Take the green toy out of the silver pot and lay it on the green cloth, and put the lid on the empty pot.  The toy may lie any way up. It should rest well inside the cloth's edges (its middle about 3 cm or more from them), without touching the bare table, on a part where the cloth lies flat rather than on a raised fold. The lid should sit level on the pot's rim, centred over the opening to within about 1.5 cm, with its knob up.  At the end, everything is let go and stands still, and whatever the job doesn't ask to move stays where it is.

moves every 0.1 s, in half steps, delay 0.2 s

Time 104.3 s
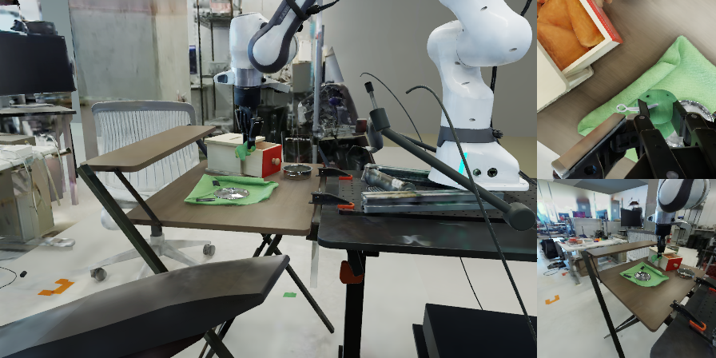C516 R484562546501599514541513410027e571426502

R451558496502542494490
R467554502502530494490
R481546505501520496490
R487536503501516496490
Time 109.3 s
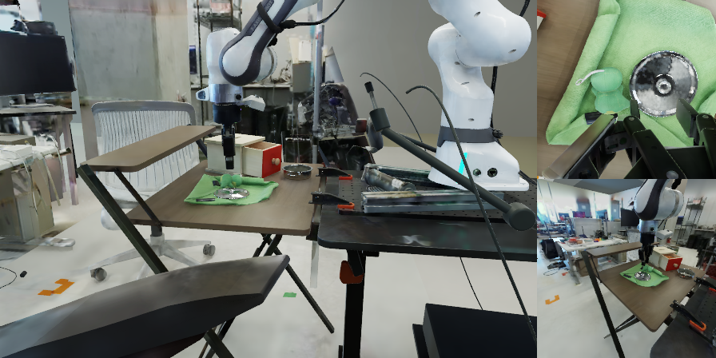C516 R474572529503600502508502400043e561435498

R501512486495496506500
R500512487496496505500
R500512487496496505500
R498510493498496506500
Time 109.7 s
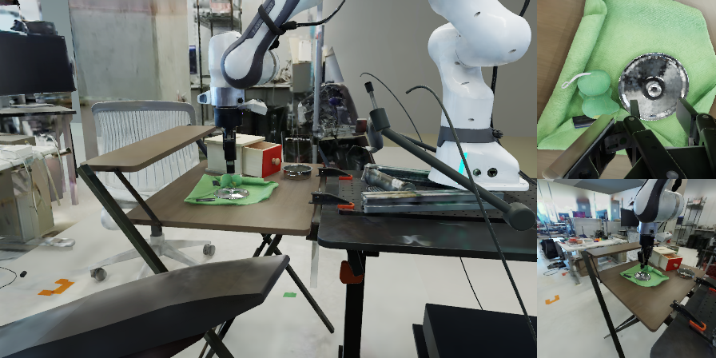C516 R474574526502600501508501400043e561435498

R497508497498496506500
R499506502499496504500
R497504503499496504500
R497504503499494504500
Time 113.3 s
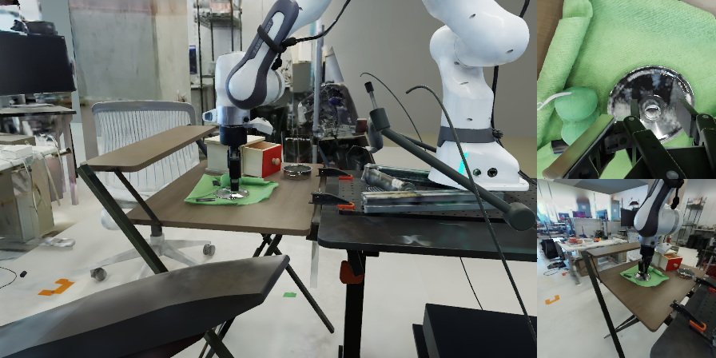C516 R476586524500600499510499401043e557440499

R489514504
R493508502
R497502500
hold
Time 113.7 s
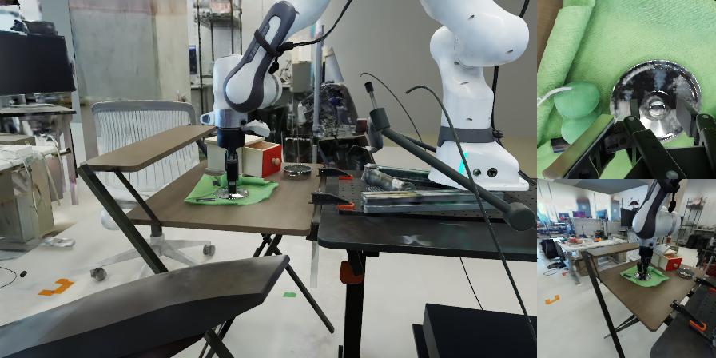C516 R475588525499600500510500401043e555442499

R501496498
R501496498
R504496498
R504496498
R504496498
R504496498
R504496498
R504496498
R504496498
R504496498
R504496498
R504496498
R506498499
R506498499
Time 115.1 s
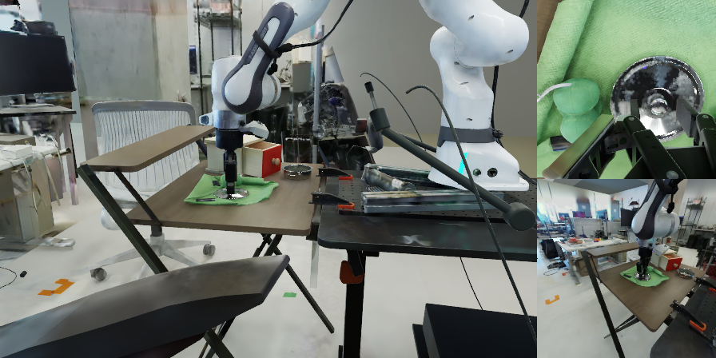C516 R474588525499600500510500401043e555443499

hold
hold
hold
hold
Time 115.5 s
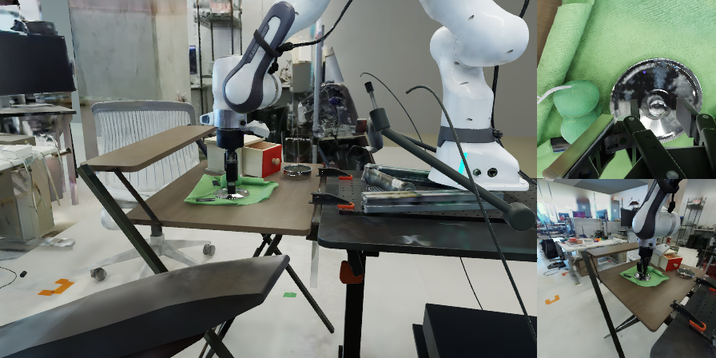C516 R474588525499600499510500401043e555442499

hold
R499502502500500500460
R499502502500500500460
R499502502500500500460
R499502502500500500470
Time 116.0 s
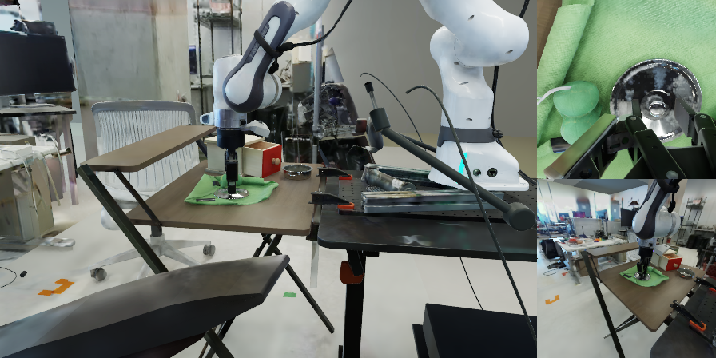C516 R475588525499600499510499401035e555442499

R499502502500500500480
R499502502500500500482
R499502502500500500482
R499502502500500500482
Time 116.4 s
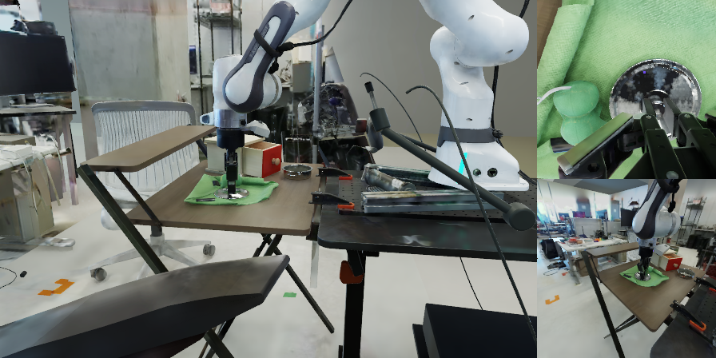C516 R474588525499600499510499401017e556442499

R499502502
R497502500
R498502499
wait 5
R499466502
R499434502
R511394509
R527364514
R561382526
R587412535
R605446542501502493490
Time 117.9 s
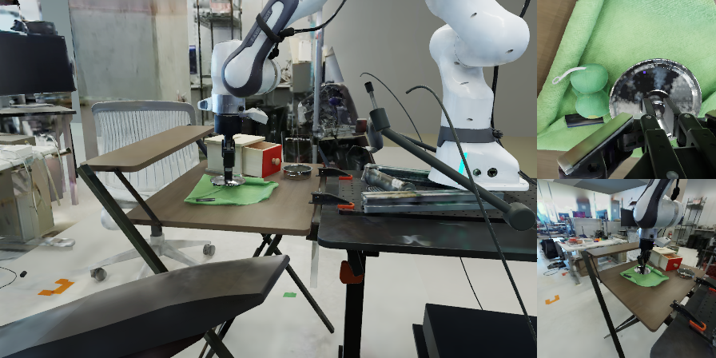C516 R473577527497600499511499401017e560436500

R613470545501502493490
R611480547
R605484549
R599482552
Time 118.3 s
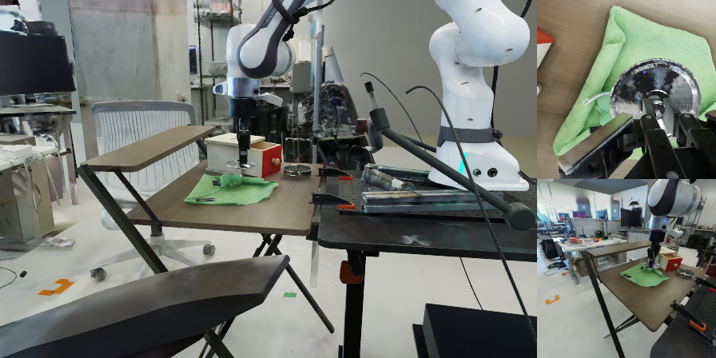C516 R484569533499600498509498400017e569428503

R598482554
R595480554
R590482558
R584482561
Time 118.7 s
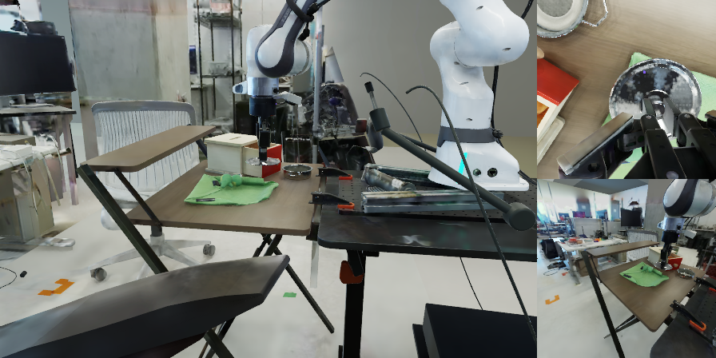C516 R498569541500600498508498400017e575423507

R579482564
R573484572
R566486577
R559488579
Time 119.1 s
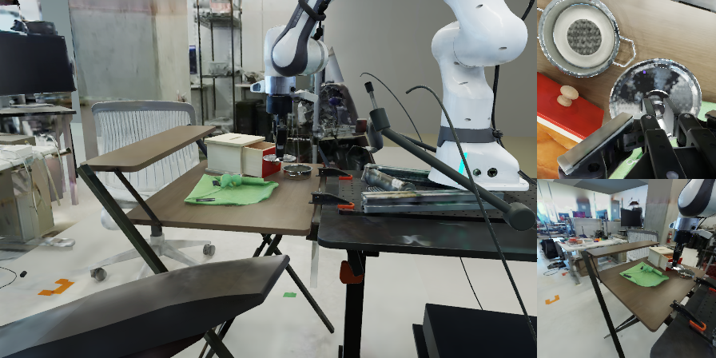C516 R509569551500600498508498400017e580420511

R554500580
R545512578
R538518570
R525520551
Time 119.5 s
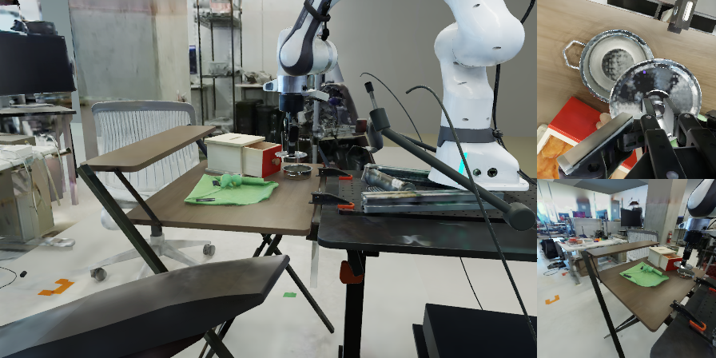C516 R518569563500600498509498400017e582419516

R512532533
R500538516
R494542511
R491540511
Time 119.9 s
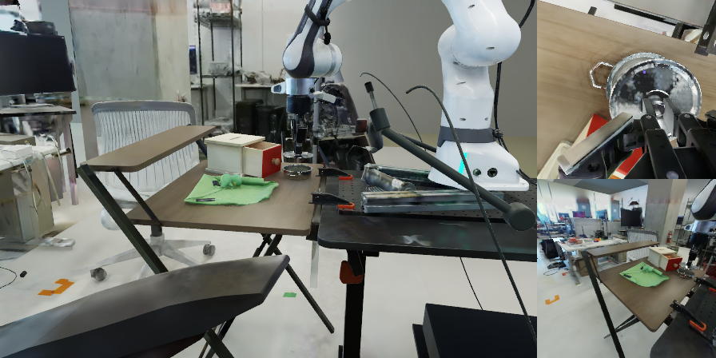C516 R523571571500600498509498400017e581420519

R490534512
R490528515
R489524517
R489522517
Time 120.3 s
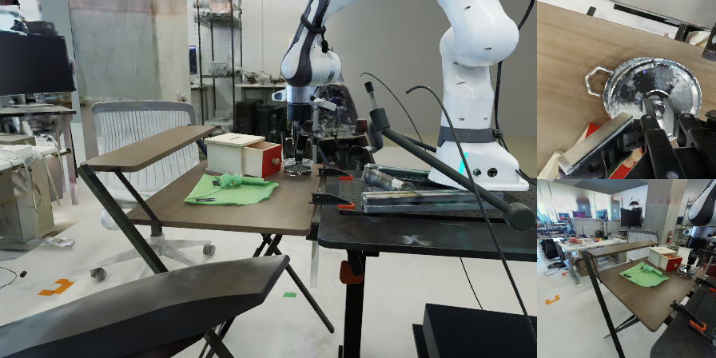C516 R524577570500600498510498400017e577423520

R490522515
R489518514
R490512512
R488508511
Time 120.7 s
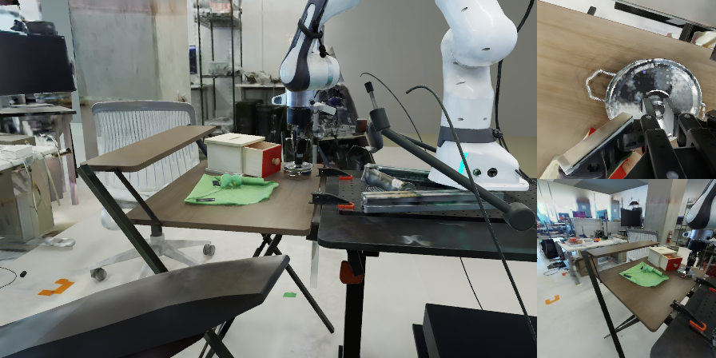C516 R524580571500600498510498400017e574425521

R490504510
R490502510
R490502510
R492502509
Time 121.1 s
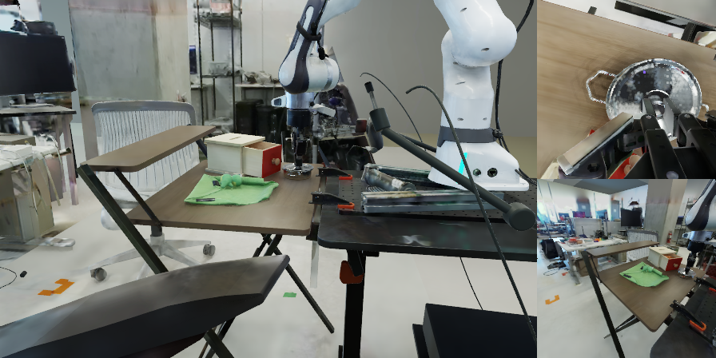C516 R523581572500600498510498400017e573426522

R495502506
R497502503
hold
hold
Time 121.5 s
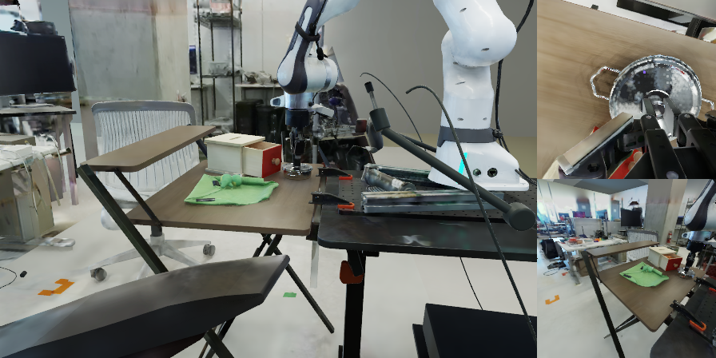C516 R522581573500600499510499400017e573426522

hold
hold
R501498498500500500527
R501498498500500500527
R501498498500500500527
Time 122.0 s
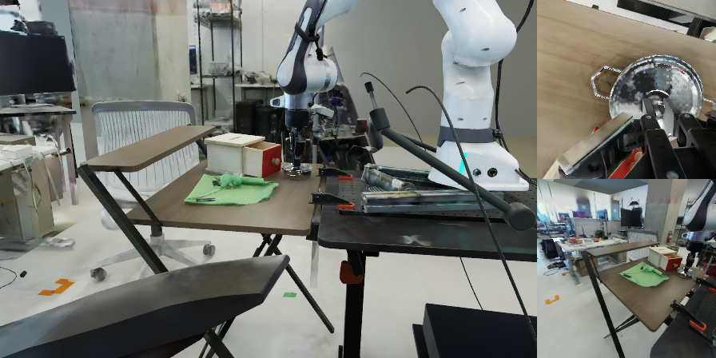C516 R522581573500600499510499400017e572426522

R501498498500500500519
R501498498500500500509
hold
hold
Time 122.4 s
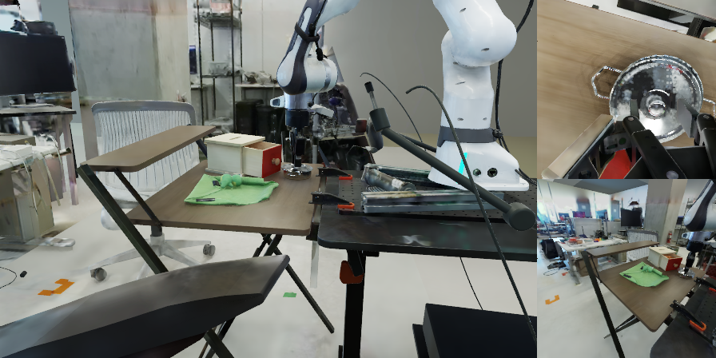C516 R522581573500600499510499400044e572426522

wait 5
R501468498
R501438498
R503396497500500500523
R508366491498500499523
R513356484496502499540
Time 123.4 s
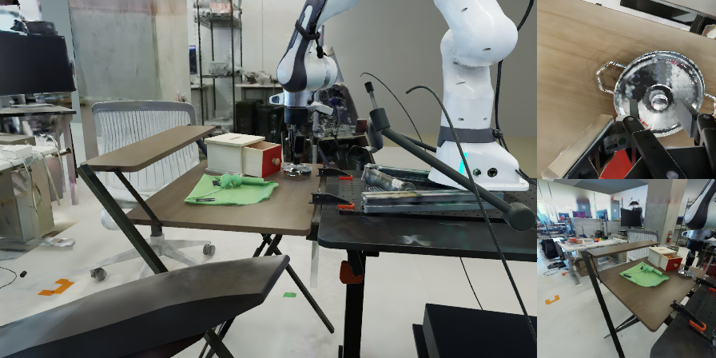C516 R521578574499600501510501401046e575424521

R518358481496502499531
R524400481494504498521
R524444483495504496512
R524478486498504496500
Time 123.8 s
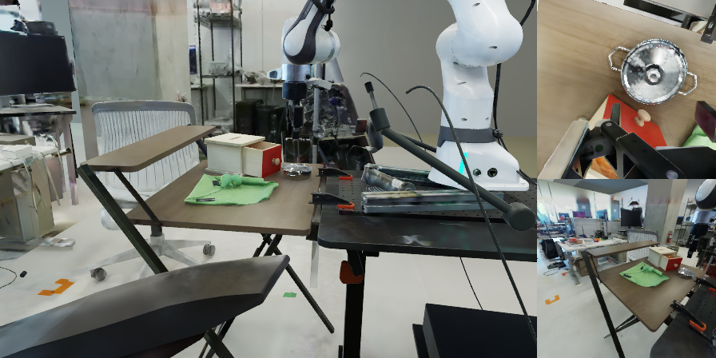C516 R519558575498600501511501401081e588416519

R520498491499502494500
R518504494501502493500
R514502499501502493500
R512498502
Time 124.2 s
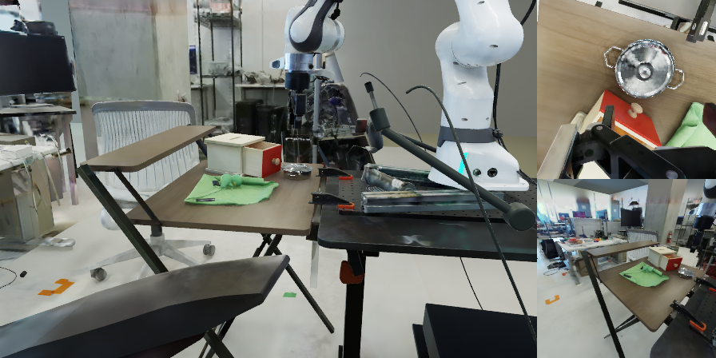C516 R521553573497600499511499401088e596414519

R506498502
R503496503
R500496500
R497496500
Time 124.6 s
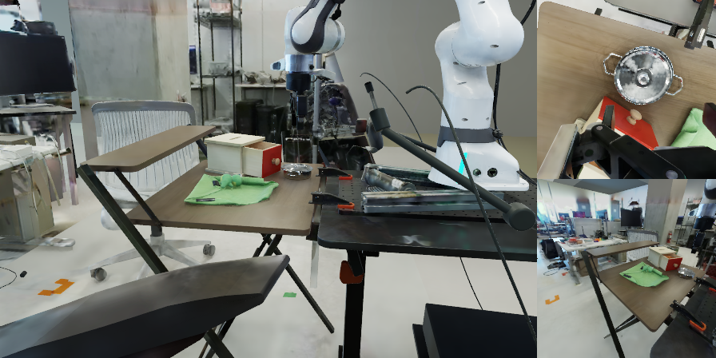C516 R522554573500600499510499401088e596414519

R497496500
R497496500
hold
hold
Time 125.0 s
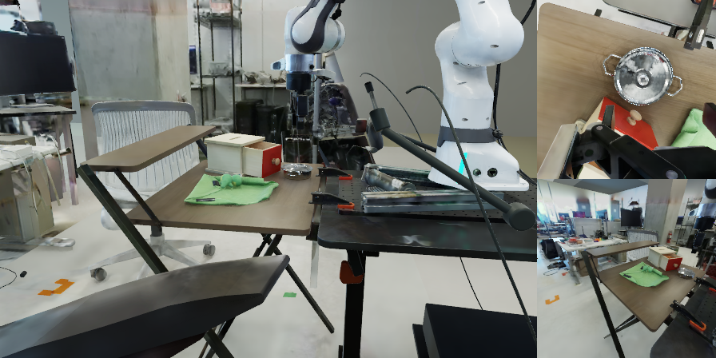C516 R523554572500600499510499400088e596414519

hold
hold
hold
hold
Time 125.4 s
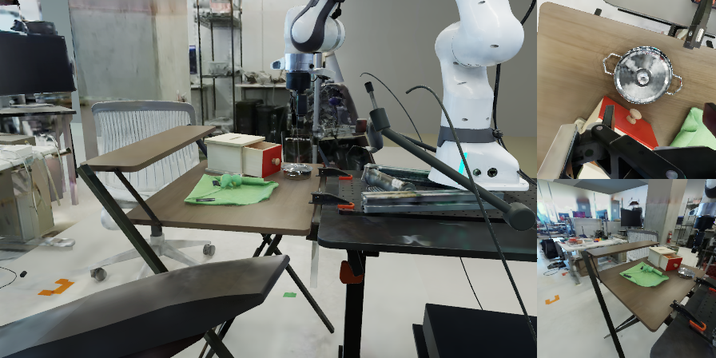C516 R522553573500600499510499401088e596413519

hold
hold
hold
hold
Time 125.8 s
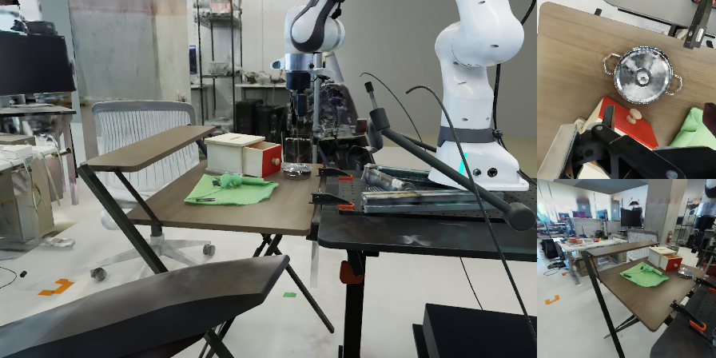C516 R522553573500600499510499401088e596413519

hold
hold
hold
hold
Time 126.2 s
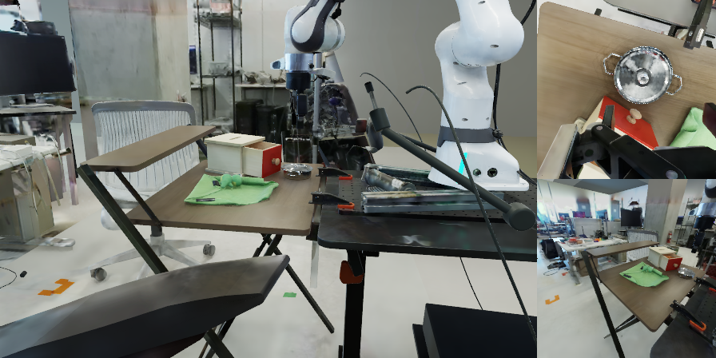C516 R522553573500600499510499401088e596413519

hold
hold
hold
hold
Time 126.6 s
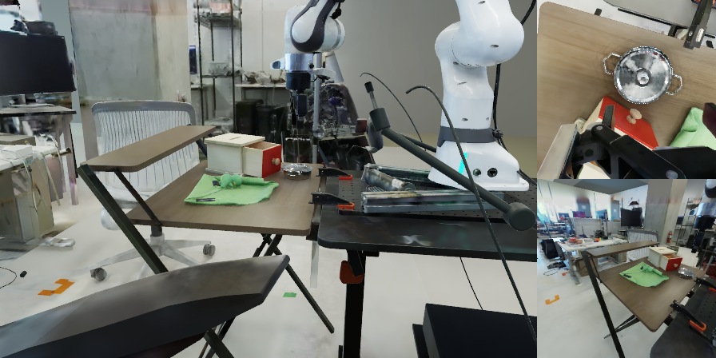C516 R522553573500600499510499401088e596413519

done
